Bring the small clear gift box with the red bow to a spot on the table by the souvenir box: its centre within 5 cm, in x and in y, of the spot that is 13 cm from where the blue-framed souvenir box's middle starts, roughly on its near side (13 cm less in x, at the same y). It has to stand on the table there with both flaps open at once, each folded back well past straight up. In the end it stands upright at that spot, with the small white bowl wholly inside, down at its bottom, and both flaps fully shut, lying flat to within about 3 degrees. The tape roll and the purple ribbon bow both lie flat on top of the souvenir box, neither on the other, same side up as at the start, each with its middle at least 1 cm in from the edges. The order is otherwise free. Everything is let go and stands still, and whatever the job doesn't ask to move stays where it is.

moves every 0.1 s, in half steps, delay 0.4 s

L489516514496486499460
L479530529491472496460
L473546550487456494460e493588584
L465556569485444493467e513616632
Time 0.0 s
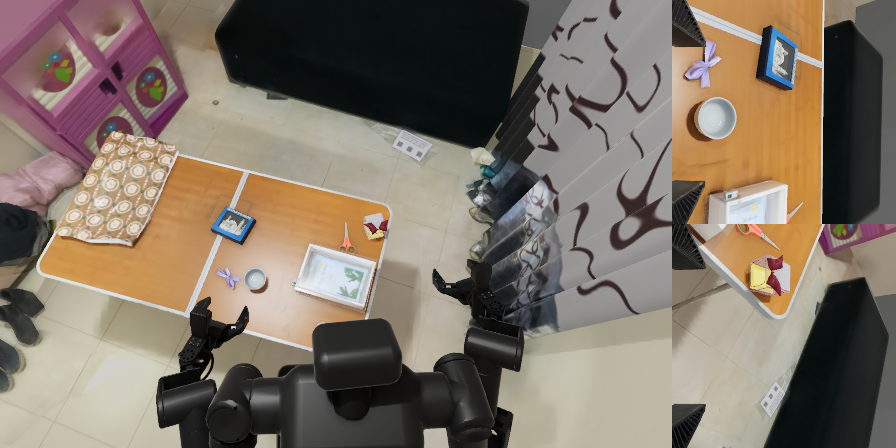C567 R590781337479559578597501526108e585768215 L422781312520557580597501475109e436748184

L464560577483440493483
L467558583483438491492
L470558586486438489500
L455570581481432491500e503534641
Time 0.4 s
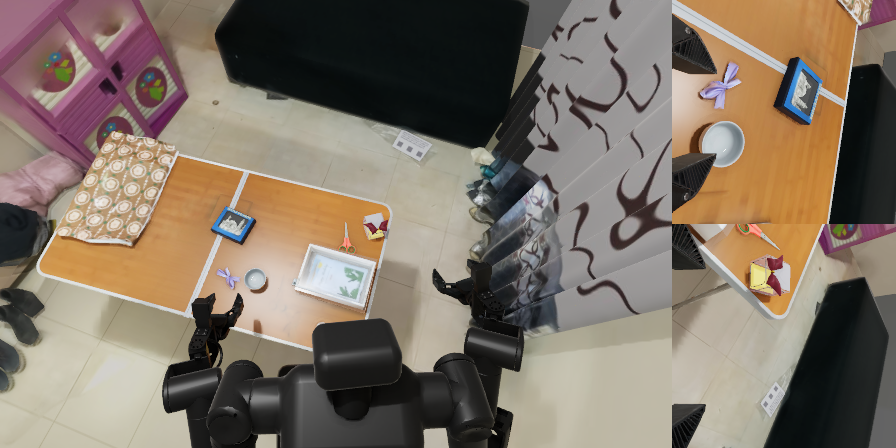C567 R590781337479559578597501526108e585768215 L414792318495567574600498508064e437760198

L450578574477428490500e499524632
L456582573476426488500e500516634
L469570561480444488500e493508606
L488550547485468491500e485500571
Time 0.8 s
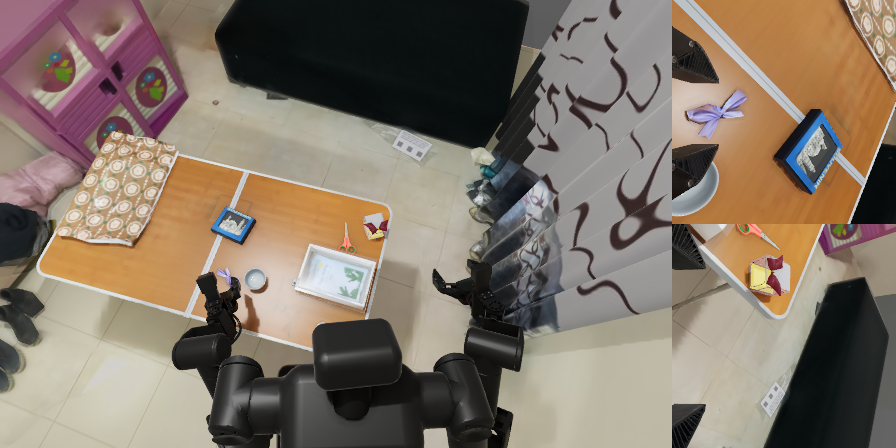C567 R590781337479559578597501526108e585768215 L407803331472573562590498544057e443775225

L496518524494490497500
L499502508
hold
hold
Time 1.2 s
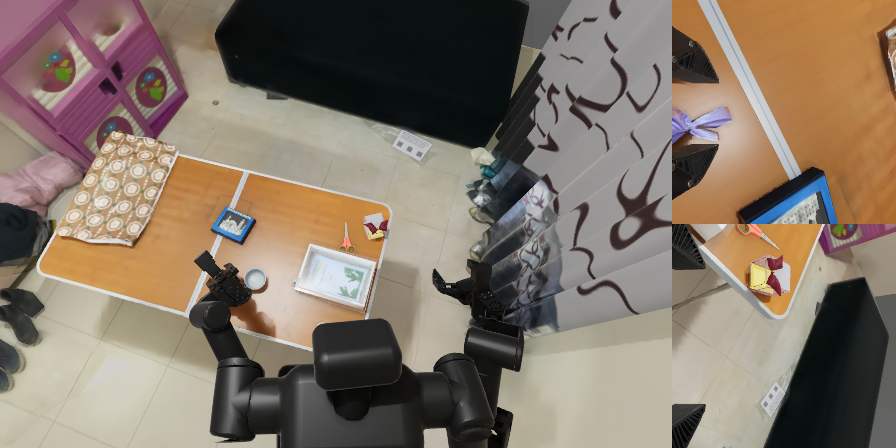C567 R590781337479559578597501526108e585768215 L400815341458582539568500573057e443777241

L493524507502500500484
L488550510500500500484
L489558504498502500488
L493550505e453492481
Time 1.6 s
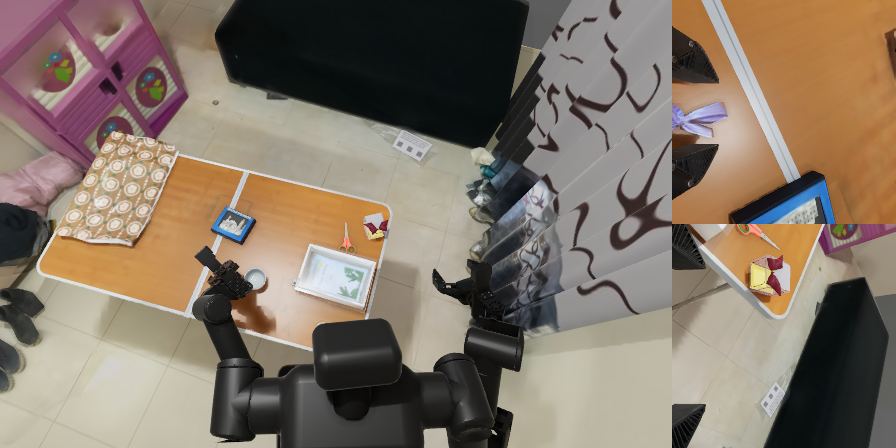C567 R590781337479559578597501526108e585768215 L400816342458582538568500574057e441777243

L496528499498500500460e460492485
L499514494496500501460
L502504498500500500468
L502504498500500500482
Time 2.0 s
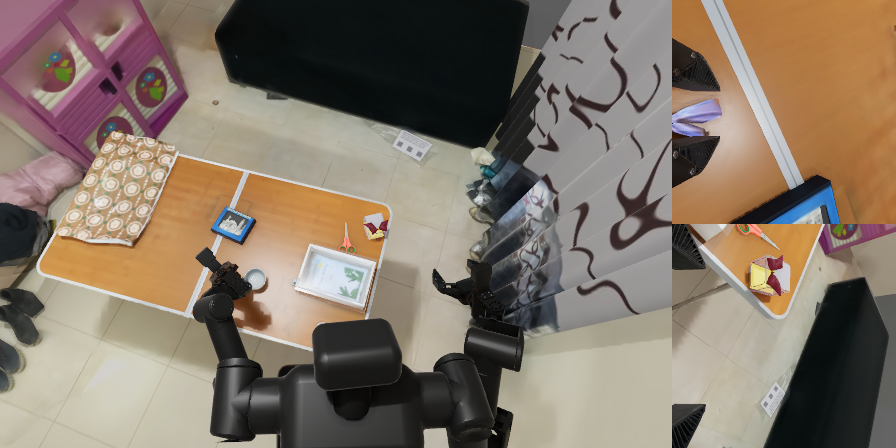C567 R590781337479559578597501526108e585768215 L397824345458582540567498574042e438777242

L502504498498500500482
L503504496498502500482
L501504496
L501504496
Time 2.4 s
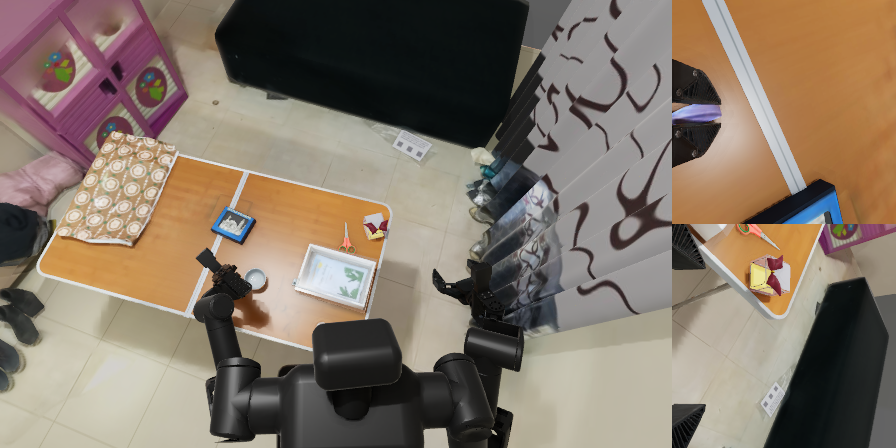C567 R590781337479559578597501526108e585768215 L397826345458582539567499574019e434776241

L501504496
L503504496
L503504496
L500504498
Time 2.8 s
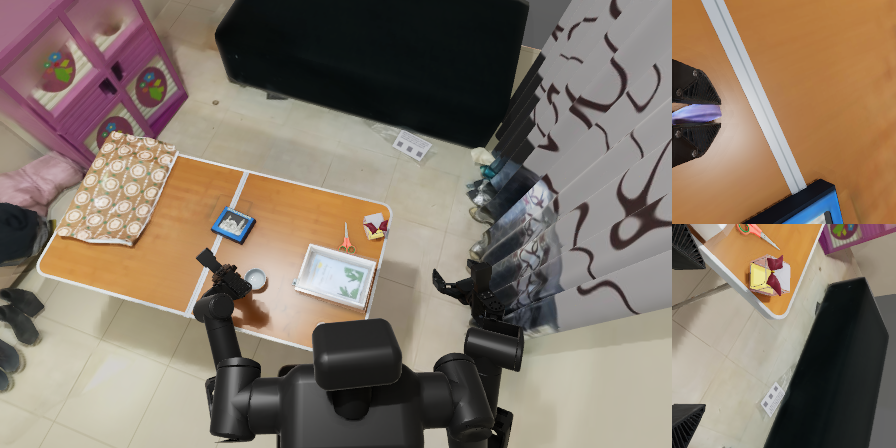C567 R590781337479559578597501526108e585768215 L397826345458582539568500574019e434776241

L500504498
L502504498
L502504498
L500504498
L500504498
L500504498
L502504498
L502504498
L500504498
L500504498
L502476498
L502450498
L498418532502524500490
L497402562504550501490e395466544
L484426601504560503490e359440562
L484470621501564504490
L493492629499566504490
L492492626499564504490
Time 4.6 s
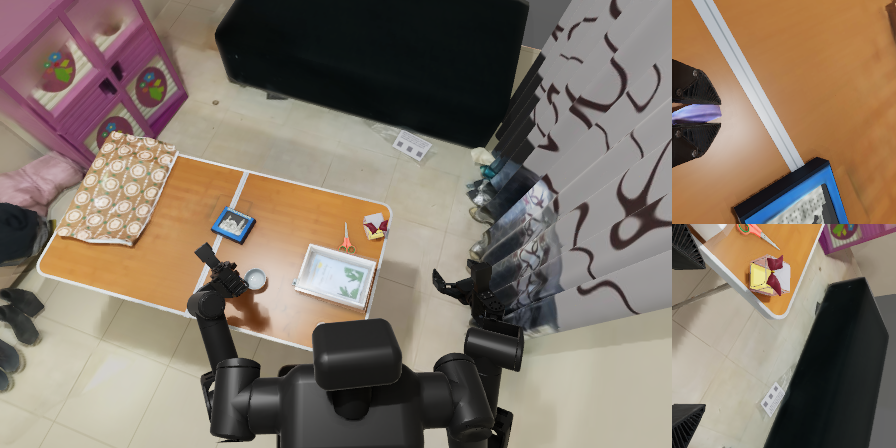C567 R590781337479559578597501526108e585768215 L399812350468583546580498559019e425772247

L491494628499564504490
L492496625501562504490e462392609
L489494585501544504490e486426581
L489514571499528504490e515456574
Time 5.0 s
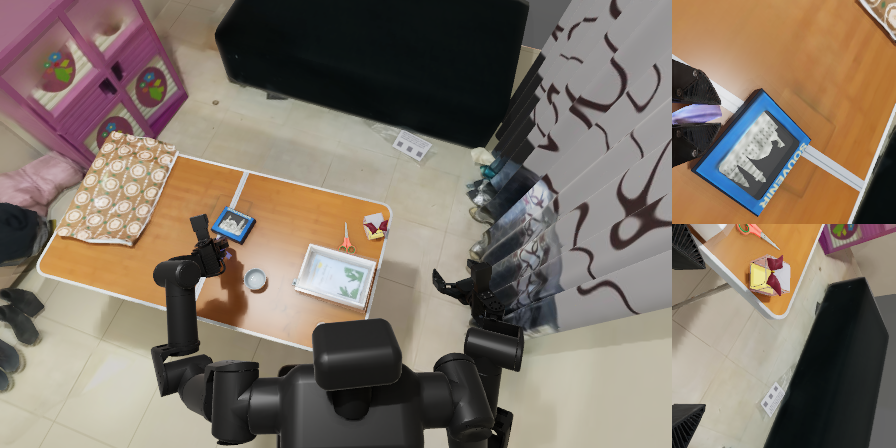C567 R590781337479559578597501526108e585768215 L398810375492582557599498516018e402756263

L491536574499518504490
L505544550500508500490
L504540521
L501522504
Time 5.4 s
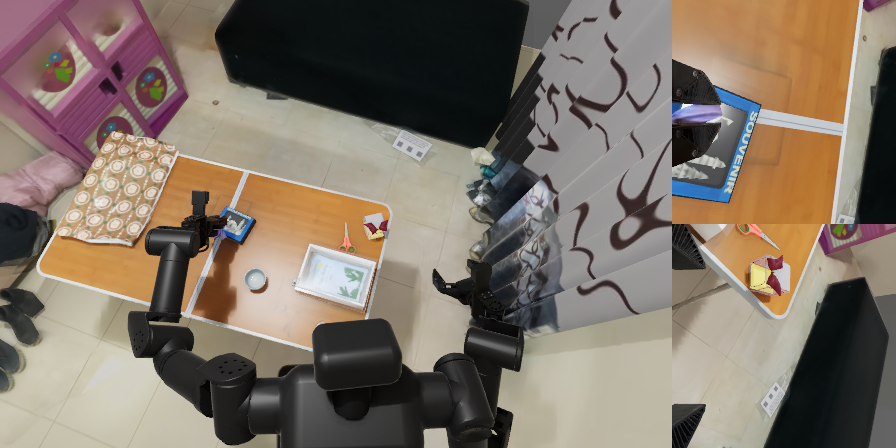C567 R590781337479559578597501526108e585768215 L396811393509582557599500485018e397741279

L506506503
L508500503
L508502503
L508502503
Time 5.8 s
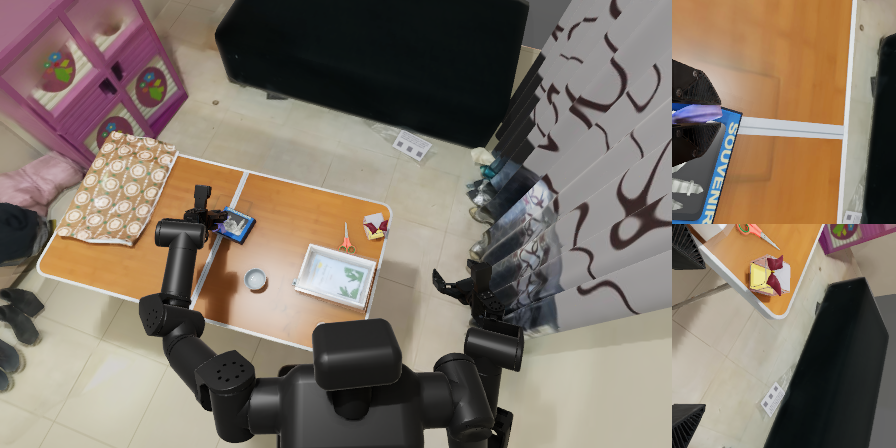C567 R590781337479559578597501526108e585768215 L396818399511582556598500482018e402740287

L508500501
L506500501
L506502501
L504502501
L504502501
L504502501
L504502501
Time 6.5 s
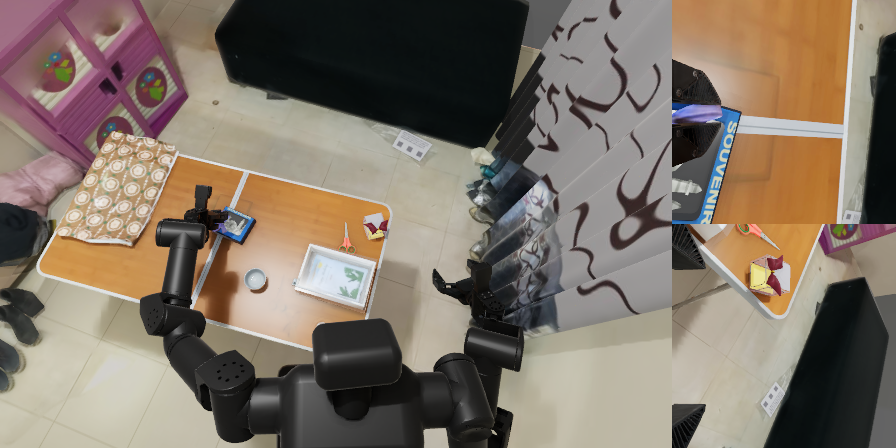C567 R590781337479559578597501526108e585768215 L396818400511582556598500481018e402740287

L504502501
L504500501
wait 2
L502498498500502500516
L503496496500502500516
L498496498500500500514
L494498499500498502506
L494496499
L496496499
L496496501
L494496501
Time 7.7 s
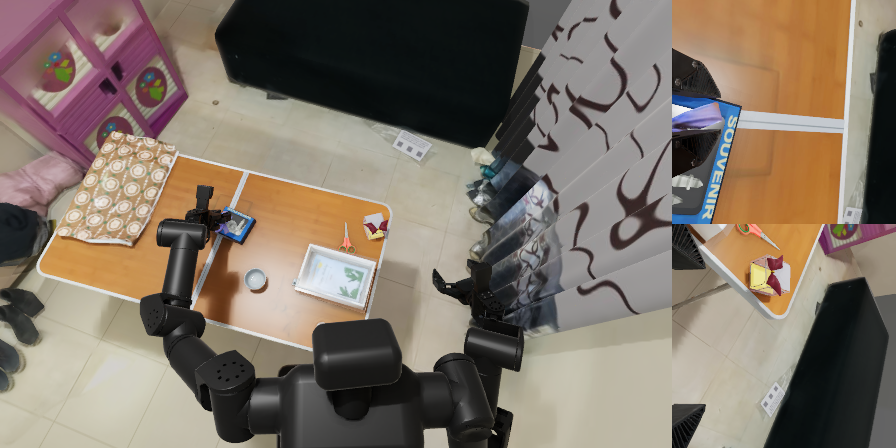C567 R590781337479559578597501526108e585768215 L397819399511582556598500480032e402740287

L496496501
L496496501
L496496501
L494496501
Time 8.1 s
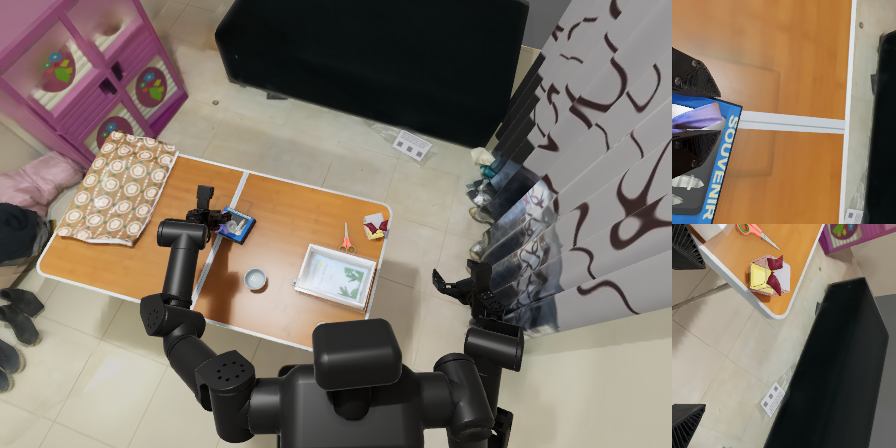C567 R590781337479559578597501526108e585768215 L397818399511582556598500481032e402740286

L494496501
L496496501
L496496501
L496496501
L496496501
L496496501
L496496501
L496498501
L498498500
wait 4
R483508515505476483489 L502474498
R466518531510452465489 L505448495
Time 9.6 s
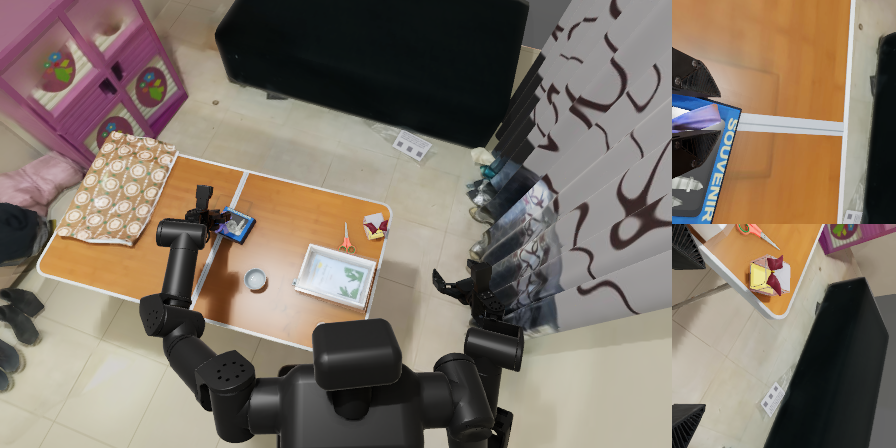C567 R590781337479559578597501526108e587767214 L397818399511582556598500481032e402740286

R451536536508436453491 L533436465
R444544539508428446495 L561438432
R442544542510424445500 L584468405498508500500
R446542543510424445500 L589490398498512500500
R447538545512424443500 L590504392496512501524
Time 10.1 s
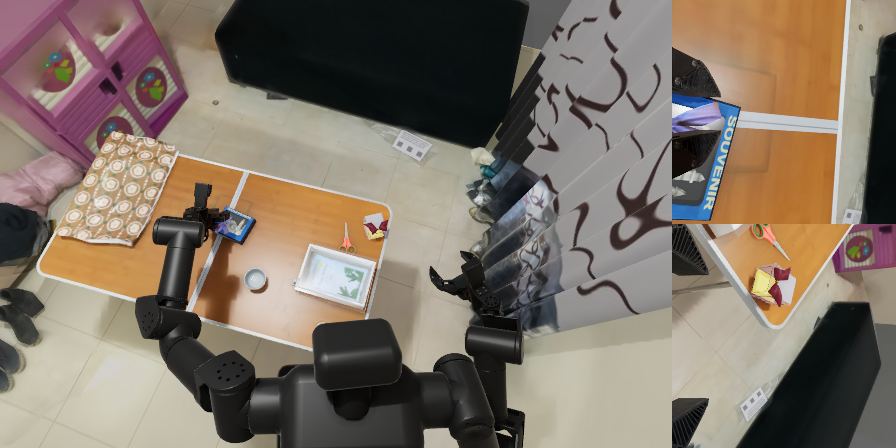C567 R585783344470559575583478551098e598761215 L399810396510582556598501482032e399740282

R448534550514424444500 L591504390493512503524e503540438
R448532550512424443500 L592504393494512501518e510540443
R450530552514424444500 L596502395496512499507
R451524558516424444500 L592504393496512501500
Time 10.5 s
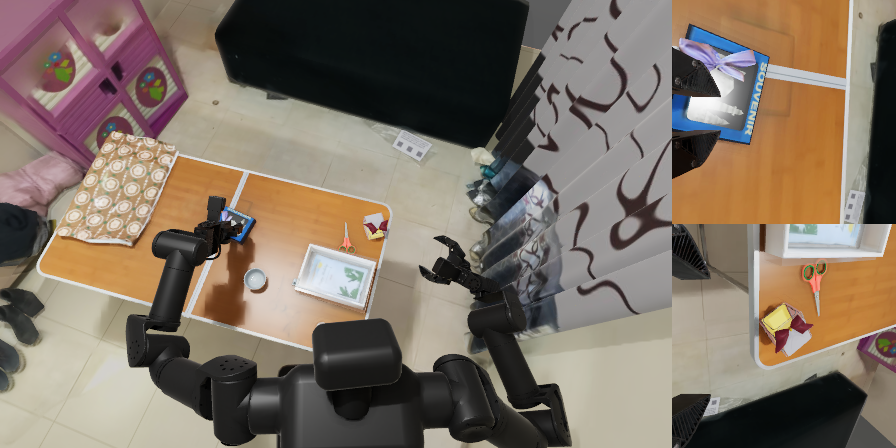C567 R572790353457568560529447580097e619749230 L417805376513583554597501476038e394745268

R451522560516426446500 L594502393494512501500
R444514565517426448500 L594502395494512499500e507518459
R442516565517426448500 L596500397496510499500e493500460
R442514565515426448500 L588506392493512503500
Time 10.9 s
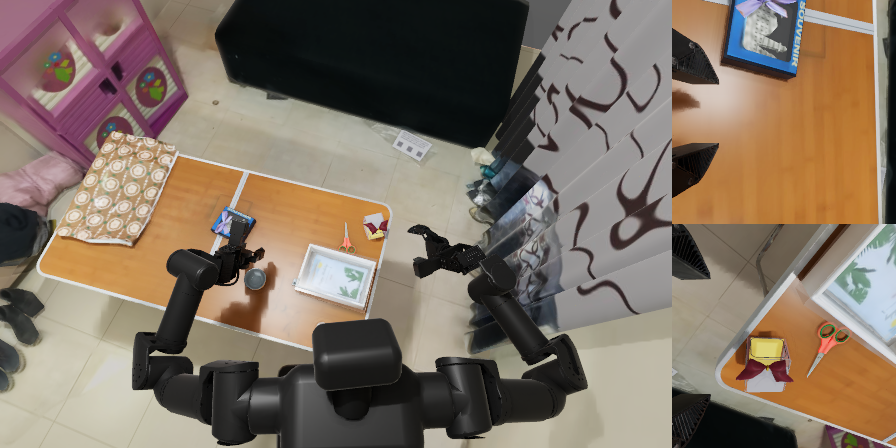C567 R562798362459581542460443571097e624741255 L435805354515585550595502469055e395752256

R442514563516426446500 L597508389492514501500
R444514563516424446500 L596510393494512501500e496498477
R440516560515424448500 L599516390492512499500e498498479
R452510550511450463500 L593528389492514501500
